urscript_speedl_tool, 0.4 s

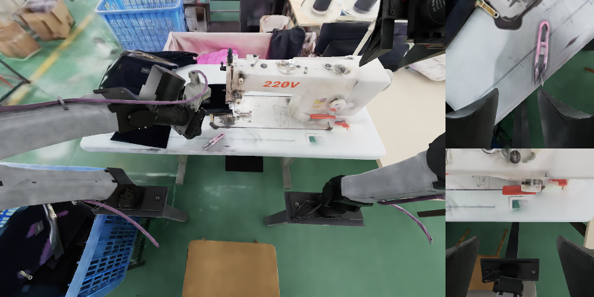R 360 238 348, 1 87 50, 100 2 -4, 87. L -104 456 318, 46 76 47, 71 0 -70, 44. Camera 558, -2 89 46, 100 2 0

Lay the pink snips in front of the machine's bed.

speedl(in_tool([0.000, 0.000, 0.000, 0.00, 0.00, 0.00]), a=5) # right
rq_move(0) # right
speedl(in_tool([-0.016, 0.062, 0.071, -0.13, 0.06, 0.16]), a=5) # left
rq_move(128) # left
